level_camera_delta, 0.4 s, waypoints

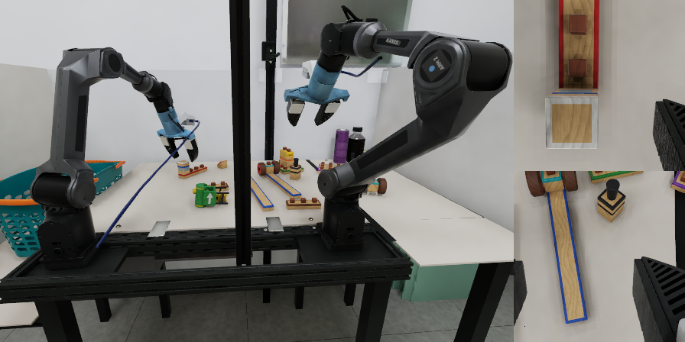R 141 82 722, -12 74 66, 99 0 17, 58. L -270 235 905, 18 95 27, 85 -2 -52, 79. Camera 318, 0 31 95, 100 0 0

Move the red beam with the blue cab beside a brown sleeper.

R500500500500500500501 L494503500499501502501
